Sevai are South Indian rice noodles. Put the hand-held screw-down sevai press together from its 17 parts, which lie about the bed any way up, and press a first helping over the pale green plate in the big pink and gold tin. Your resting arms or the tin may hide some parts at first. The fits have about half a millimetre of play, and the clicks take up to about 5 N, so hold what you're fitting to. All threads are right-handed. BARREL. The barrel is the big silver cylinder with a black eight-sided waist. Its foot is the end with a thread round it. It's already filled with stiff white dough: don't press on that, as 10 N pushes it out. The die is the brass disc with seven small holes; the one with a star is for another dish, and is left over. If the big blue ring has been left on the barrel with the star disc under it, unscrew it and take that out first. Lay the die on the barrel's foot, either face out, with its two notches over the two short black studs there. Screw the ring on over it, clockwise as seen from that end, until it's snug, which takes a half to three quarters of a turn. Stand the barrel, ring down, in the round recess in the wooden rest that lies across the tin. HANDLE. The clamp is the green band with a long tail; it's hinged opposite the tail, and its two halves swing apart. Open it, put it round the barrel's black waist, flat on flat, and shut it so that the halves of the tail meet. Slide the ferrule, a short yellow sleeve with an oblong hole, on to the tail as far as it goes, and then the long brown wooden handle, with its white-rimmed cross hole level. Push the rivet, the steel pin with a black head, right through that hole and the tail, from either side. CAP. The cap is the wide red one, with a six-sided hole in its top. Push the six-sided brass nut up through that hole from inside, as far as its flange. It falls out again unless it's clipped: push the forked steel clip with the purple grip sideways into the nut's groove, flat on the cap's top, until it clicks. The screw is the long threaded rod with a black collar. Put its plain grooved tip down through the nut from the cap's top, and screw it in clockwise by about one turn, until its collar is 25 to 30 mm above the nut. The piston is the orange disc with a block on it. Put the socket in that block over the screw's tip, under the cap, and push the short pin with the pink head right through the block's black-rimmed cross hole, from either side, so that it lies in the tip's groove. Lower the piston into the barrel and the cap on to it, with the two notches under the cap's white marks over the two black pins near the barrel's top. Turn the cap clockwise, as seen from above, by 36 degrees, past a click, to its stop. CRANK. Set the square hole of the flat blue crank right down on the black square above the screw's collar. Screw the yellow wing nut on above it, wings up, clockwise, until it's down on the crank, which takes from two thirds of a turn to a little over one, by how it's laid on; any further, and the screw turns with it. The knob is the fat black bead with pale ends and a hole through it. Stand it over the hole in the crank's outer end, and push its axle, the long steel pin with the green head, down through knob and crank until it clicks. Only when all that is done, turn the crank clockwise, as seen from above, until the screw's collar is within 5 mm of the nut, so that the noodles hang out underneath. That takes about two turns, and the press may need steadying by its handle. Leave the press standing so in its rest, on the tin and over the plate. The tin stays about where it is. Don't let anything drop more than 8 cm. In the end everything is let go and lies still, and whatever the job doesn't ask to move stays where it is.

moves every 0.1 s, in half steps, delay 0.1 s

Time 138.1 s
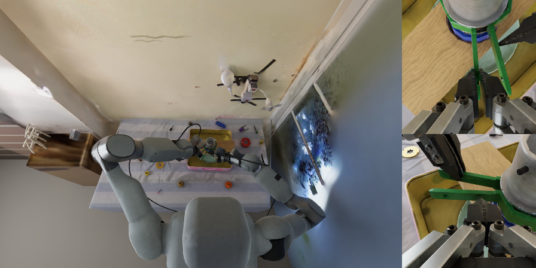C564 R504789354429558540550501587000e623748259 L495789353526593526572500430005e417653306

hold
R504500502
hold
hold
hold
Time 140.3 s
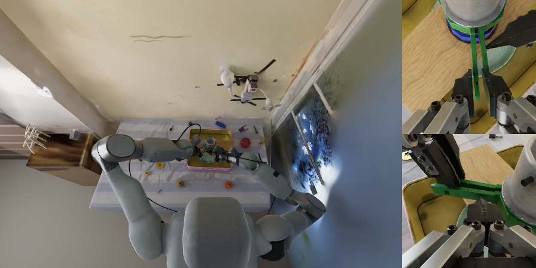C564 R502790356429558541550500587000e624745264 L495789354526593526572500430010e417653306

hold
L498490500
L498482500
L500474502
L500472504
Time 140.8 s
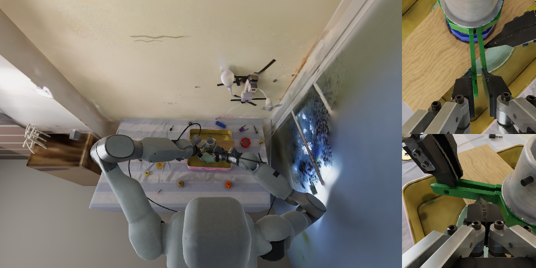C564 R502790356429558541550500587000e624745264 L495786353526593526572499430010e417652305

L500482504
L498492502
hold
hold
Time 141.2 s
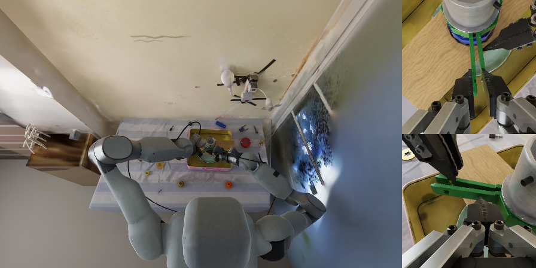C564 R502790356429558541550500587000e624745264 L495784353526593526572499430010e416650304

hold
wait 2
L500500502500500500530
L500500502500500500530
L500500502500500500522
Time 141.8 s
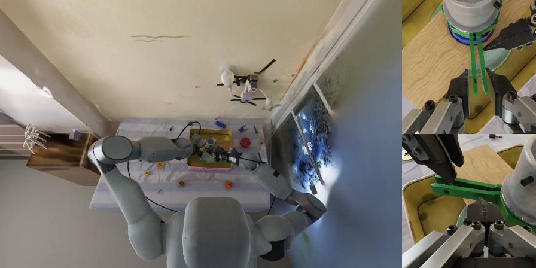C564 R502790356429558541550500587000e624745264 L495784353526593526572499430034e416650304

L500500500500500500507
hold
hold
hold
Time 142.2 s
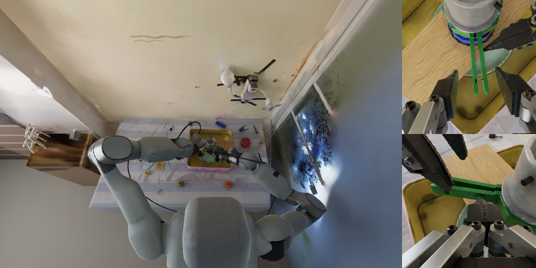C564 R502790356429558541550500587000e624745264 L495784353526593526572499430040e416650304

hold
L502510498
L502520498
L502528496
L500530498
L500518498
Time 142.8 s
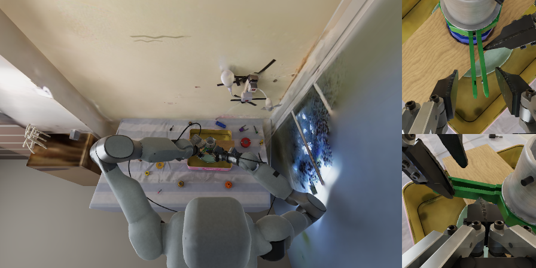C564 R502790356429558541550500587000e624745264 L495788353526593526572499430040e417652305

L500508500
hold
hold
hold
L500500498500500502460
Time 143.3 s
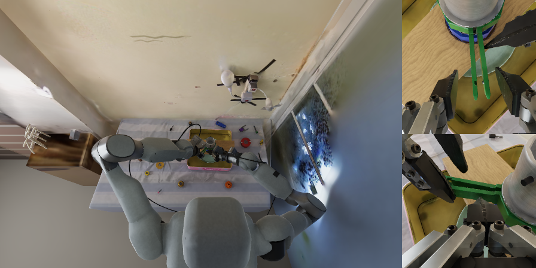C564 R502790356429558541550500587000e623745264 L495789353526593526572499430040e417653306

L500500500500500500460
L502500500500500500472
L500500500500500500491
L500500500500500500492
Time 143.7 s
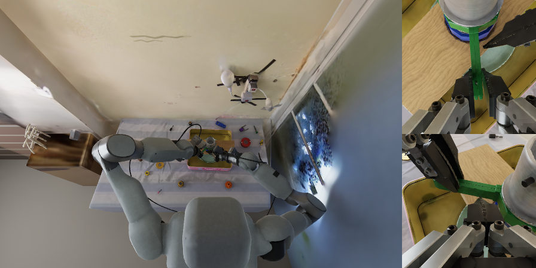C564 R502790356429558541550500587000e623745264 L495789353526593526572500430010e418653306

L500500500500500500492
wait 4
L500500500500500500540
L500500500500500500540
L500500500500500500533
L500500500500500500514
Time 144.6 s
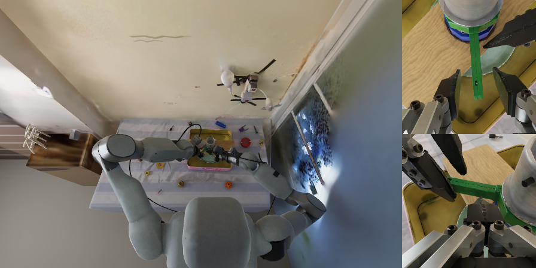C564 R502790356429558541550500587000e623745264 L495789353526593526572500430046e418653306

hold
hold
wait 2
R502498500 L498490498
R502496498 L496480496
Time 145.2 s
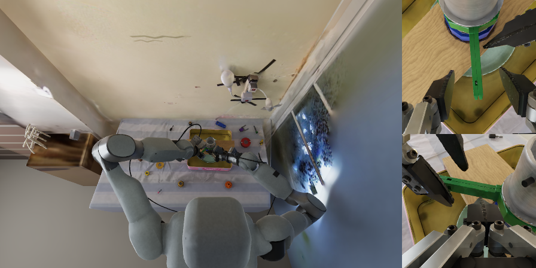C564 R502790356429558541550500587000e624745264 L495788353526593526572500430048e417652306

R504494498 L496474496
R504492496e513476509 L498472496
R504492496e515472511 L496472496
R504492498 L494470498
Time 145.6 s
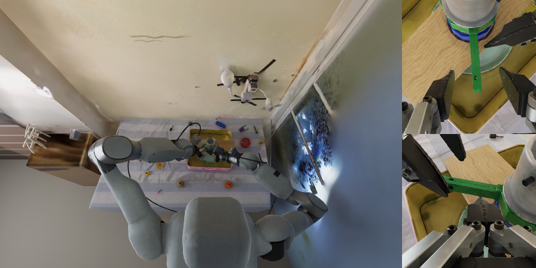C564 R503789356429558540550501586000e625743264 L494784352526593526572500430048e415650303

R504490498 L451492487500502500500
R504488498 L407514474500504502500
R504488500e511476509 L378534464496510506500
R504486500e513472511 L376534462495518510500
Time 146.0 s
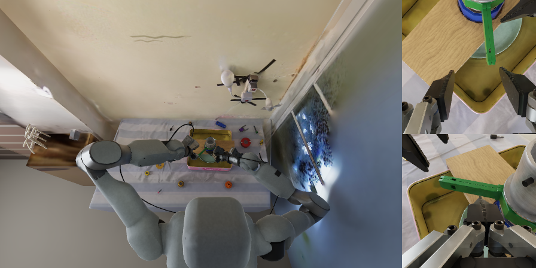C564 R503788355429558540550501587000e626741265 L482784349526593525569501427048e408649297

R504486498 L372534464495526514500e465486458
R500486496 L374532464493534516500e482482465
R502486498 L368532469493538520500
R502486498 L368530471493540520500
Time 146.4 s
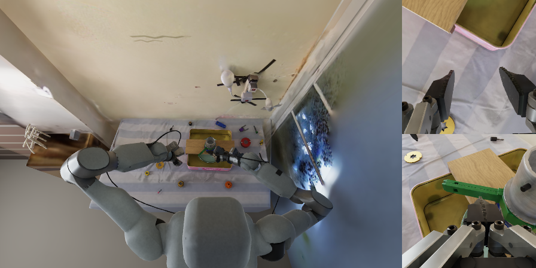C564 R503786354429558540550501587000e628737266 L458791341521596516549503413048e400647289

R502484500e509476511 L370530469493544522500
R500486498e511472513 L370532471492546524500
R502488498 L372532470493544522500
R500488498 L372532468493540520500e486510495
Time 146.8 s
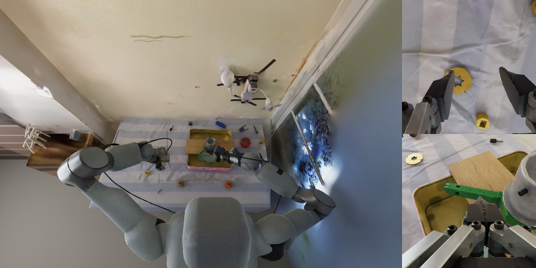C564 R503784354429558540550501587000e629735267 L432797335510599505515504401048e400645288

R502488500 L380530466493526514500e467520484
R502490500 L396528471495514508500
R502488500e507478510 L419522479498508506500
R502488500e509474511 L439516482498506504500e460522471
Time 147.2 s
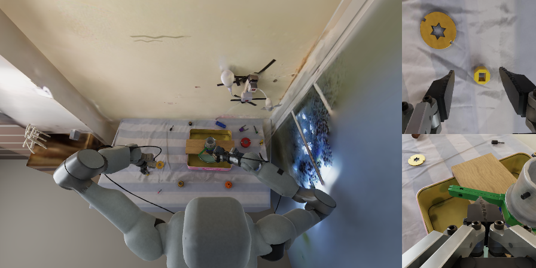C564 R503782353429558540550501587000e630733268 L408803328501600500495500400048e396648285

R502492500 L469508490e466520474
R500496500 L494502500
R502496502 L502496506
R502496502
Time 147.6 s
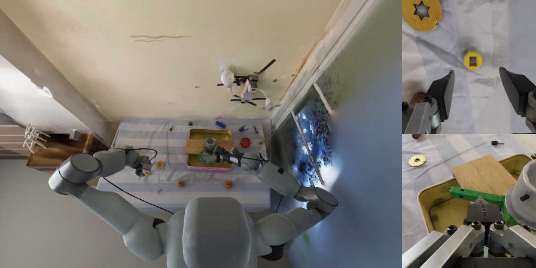C564 R503781353429558540550501587000e631731269 L404805327501600500494500400048e392651283

hold
hold
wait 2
L500520500502504500500
L500540500502510502500
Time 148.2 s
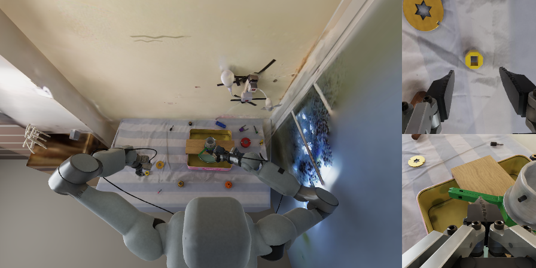C564 R503781353429558541550500587000e631731269 L404805328500600501493501400048e392652284

L502552494498510500500
L502554496498510500500e477552511
L498548498e474552502
L504544496
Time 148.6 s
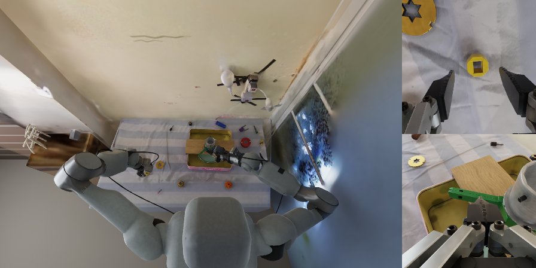C564 R503781353429558541550500587000e631731269 L404814328500600501486501401048e390658287

L502526500
L500510498
hold
hold
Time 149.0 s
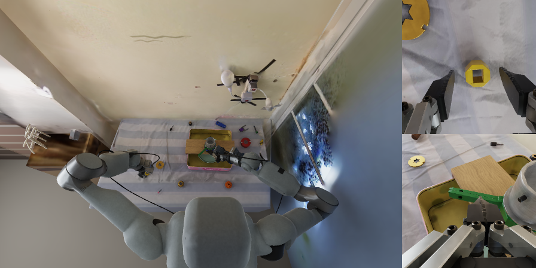C564 R503781353429558541550500587000e631731269 L404818328500600500486500401048e389662288

hold
L500502498500500500464
L500502498500500500464
L500502498500500500474
L500500498500500500488
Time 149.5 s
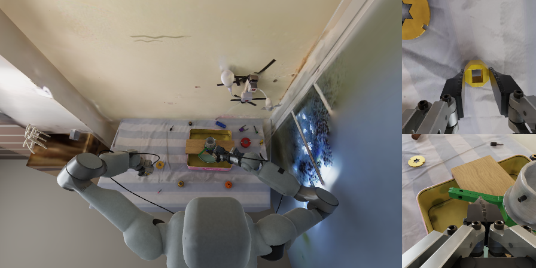C564 R503781353429558541550500587000e631730268 L404818328500600501486501401026e389662287

L500500498500500500488
L500500498500500500488
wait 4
R506500496502500500540 L500484500
R510500495504500500540 L500466500
R517504489506500500540 L529456510505492484490
R517504487506500500540 L559458516512486471490e449506425
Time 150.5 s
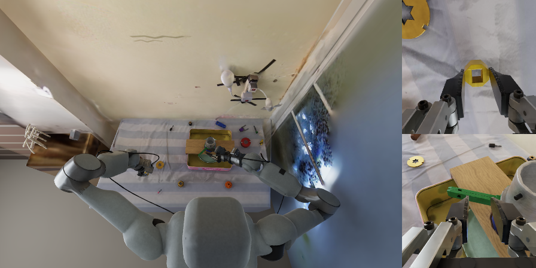C564 R505780352429556543550498587039e632729266 L407813328504600501488502401026e386661282

R523506483506500500538 L589462520517480459490e436528412
R523504481508500501526 L619460526517476451490
R531510478510500501511 L628460528519476447490
R534510476512500503500 L626460528519476449490e454560433
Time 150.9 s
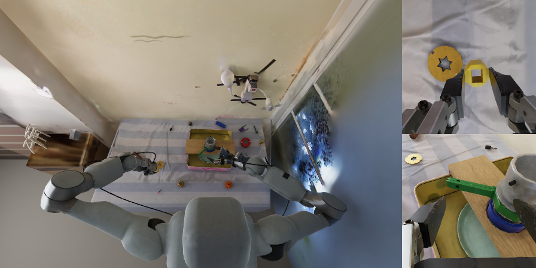C564 R509780350429553546550493586076e636725261 L425807331531594514505513401026e377665269

R544514475512502503500 L619464522517476449490
R548514475514502503500 L617464522519476447490
R532506502502510502500 L605470517517476447490
R512496529492518503500 L597472512515476447490
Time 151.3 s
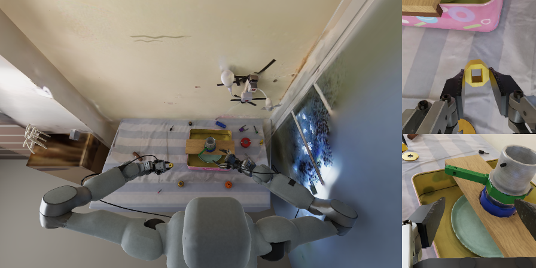C564 R518781347429547552553486584077e639720254 L449799337559573535529521407026e370678260

R489480543490518503500 L592476510515476449490
R483480545488516501500 L592482506515476449490
R481480541492512503500 L594484504515478449490
R484484535494510504500 L594486504513478449490
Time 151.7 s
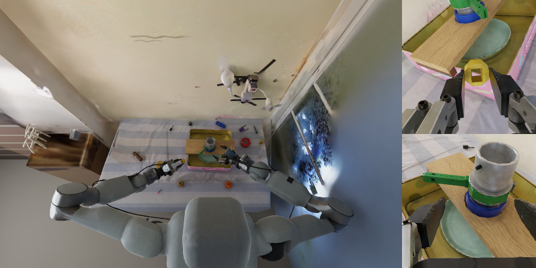C564 R517779355435550557563494577077e638723257 L468791341573540556553518417026e371689266

R490496531492510501500 L582490503513478449490e520628531
R490496529494508502500 L570494501513478449490e502682438
R492498526494506500500 L543500515510480463490
R495500522494506500500 L530496530510482471490e511638419
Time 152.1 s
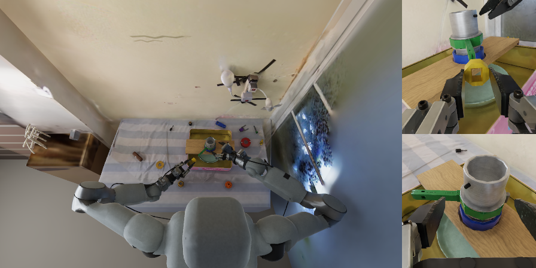C564 R515778361439553558568499573077e635728261 L485788342572507569569504427026e375713270

R495498514 L513500523505488482490e511582449
R498500506 L499504512500494494490
L498502506
hold
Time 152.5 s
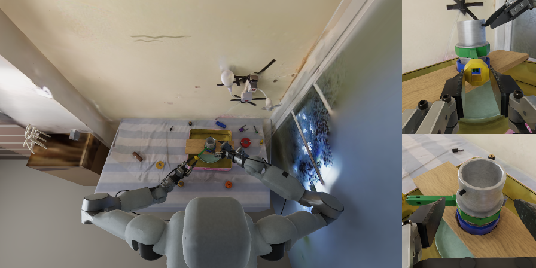C564 R514778362439554558569500572077e634729263 L487788345569500572572500431026e376726262

hold
hold
Le498514474
Le497528448
L494500502e500534434
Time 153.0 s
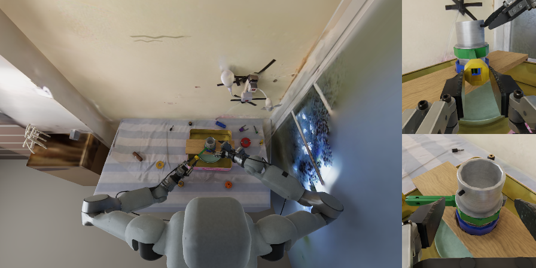C564 R514778363439554558570500572077e633729263 L488788345570500572572500430026e376728260

L494500500e503536430
L496504498e507540426
L499510492e511538429
L495512490
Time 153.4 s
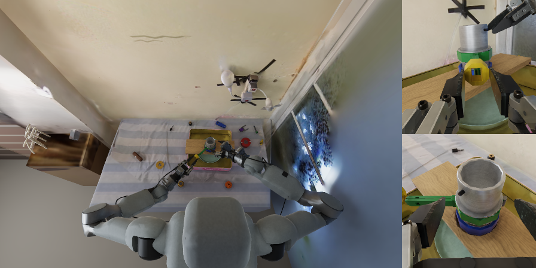C564 R514778363439554558570500572077e633729263 L488786346569499572572500431026e377734250

L492510493
L496506496
L496504498
hold
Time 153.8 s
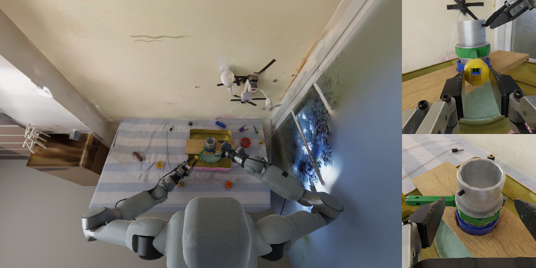C564 R514778363439554558570500572077e633729263 L487788345569500572572500431026e377736246

L498496506
L498496504
hold
hold
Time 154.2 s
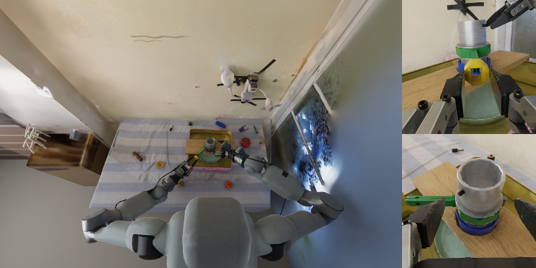C564 R514778363439554558570500572077e633729263 L487788345569500572572500431026e377737244

hold
hold
R491508509
R485516519
R478522523
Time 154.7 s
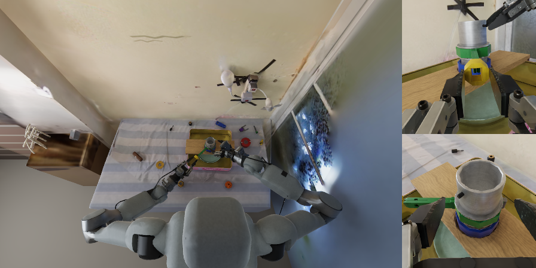C564 R513779364439554559570500572077e632730265 L487788345569500572572500431026e377737244

R478524525
R478522523
R483522521
R491514511
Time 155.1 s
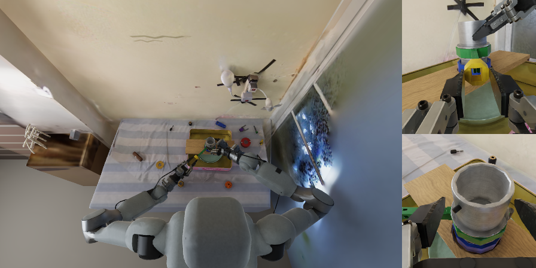C564 R509783369439554559569500572077e628735269 L487788345569500572572500431026e377737244

R498506502e502494506
Re504490502
R504502500
R504500500
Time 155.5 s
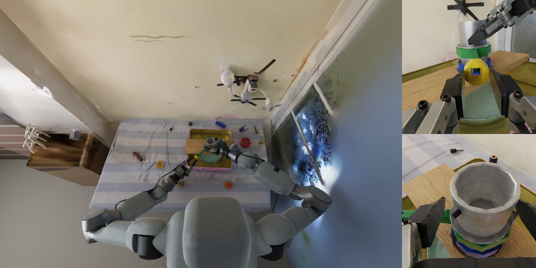C564 R507784370439554558569500572077e627735271 L487788345569500572572500431026e377737244

R504500500
hold
hold
hold
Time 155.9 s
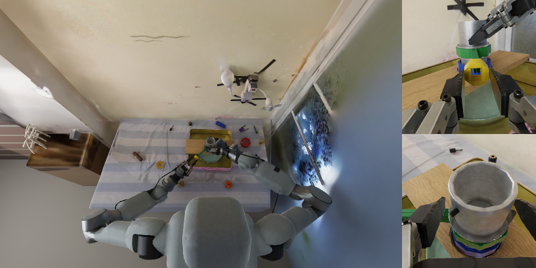C564 R508784370439554558570500572077e627735271 L487788345569500572572500431026e377737244

R500500500502500502465
R500500500502500502465
R500506496500500500474
R500506498500500498487
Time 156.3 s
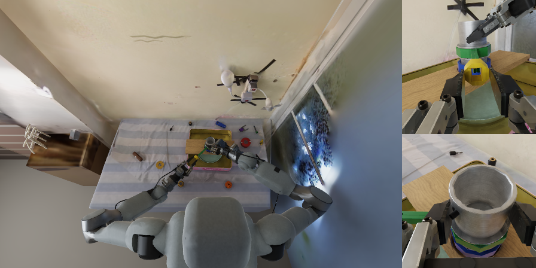C564 R508783370439553559570500572056e627735270 L487788345569500572572500431026e377737244

R500504498498500500487
R500504498498500500486
R502504498
R500504498
R500504498
R500504498
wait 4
L504504504
L510506507498502502490
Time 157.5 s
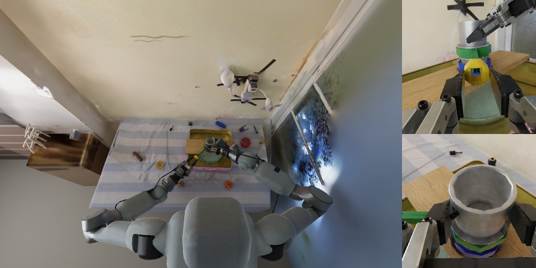C564 R508783370439553559570500572056e627735270 L487788345569500572572500431026e377737245

L511506511
L507500510498502502490
L504500504
L502496502e503508490
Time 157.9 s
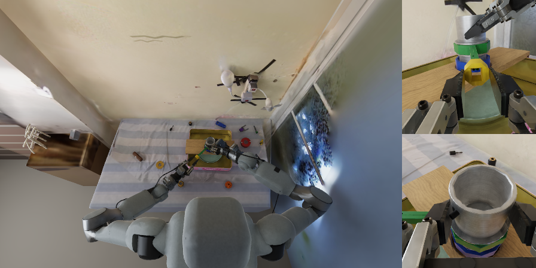C564 R508783370439553559570500572056e627735270 L489789346570503571571500430026e378737245

Le505510488
hold
hold
hold
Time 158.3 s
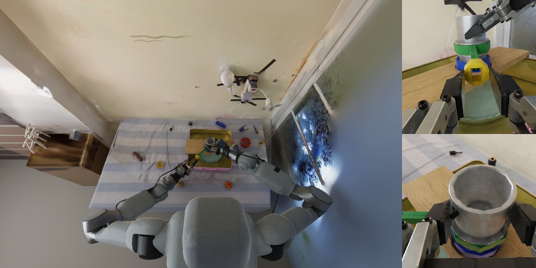C564 R508783370439553559570500572056e627735270 L489789346570503571571500430026e378738244

hold
hold
hold
hold
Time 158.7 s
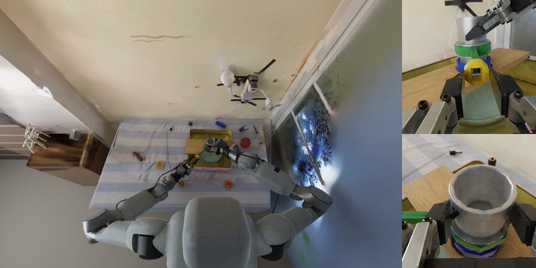C564 R508783370439553559570500572056e627735270 L489789347570503571571500430026e378738244

L502502500
L502502502
L502502504
L502502506
L504500506e509514489
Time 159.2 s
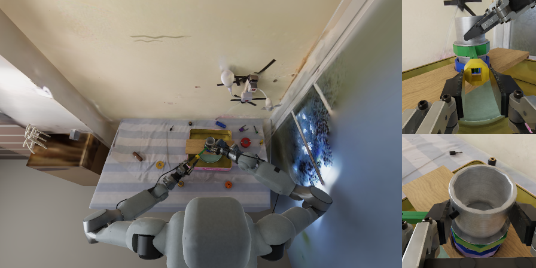C564 R508783370439553559570500572056e627735270 L489789347570502571571500430026e379739244

L504500506e509516487
L503500508
L507502509
L507502509
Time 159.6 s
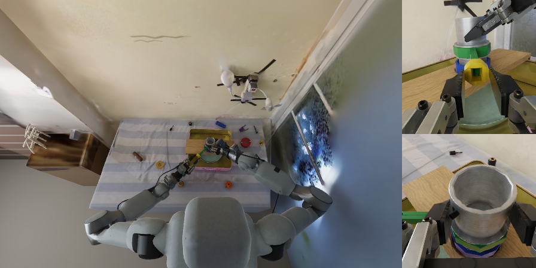C564 R508783370439553559570500572056e627735270 L490789348570502571571500430026e380741242

L507502509
L509502511
L507502510e512518493
L507502510e513520491
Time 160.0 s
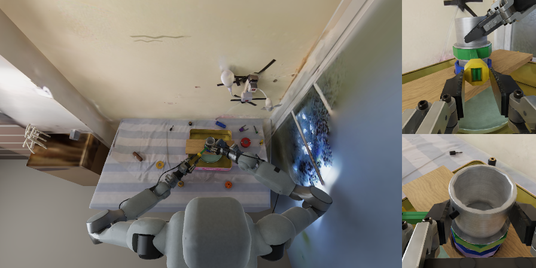C564 R508783370439553559570500572056e627735270 L493789350570502571571500430026e381743243

L507502510
L507502509
L507502509
L509502511
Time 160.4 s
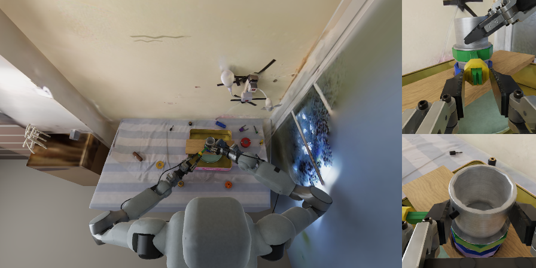C564 R508783370439553559570500572056e627735270 L494789352570502571571500430026e383746243

L507502509
L507502509
L509502511
L509502509e512516497
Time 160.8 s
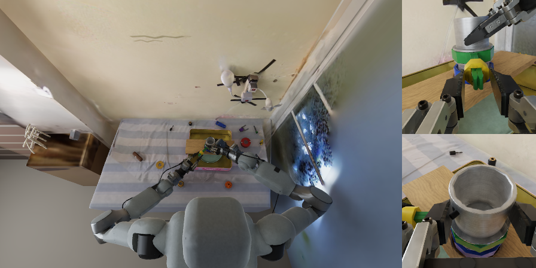C564 R508783370439553559570500572056e627735270 L496789353570502571571500430026e384747243

L507502509e512516497
L507502510
L507502509
L507502509
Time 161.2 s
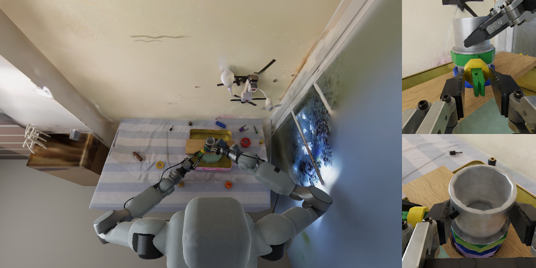C564 R508783370439553559570500572056e627735270 L497789355570502571571500430026e386750243

L509502511
L509502509
L509502509
L509502511
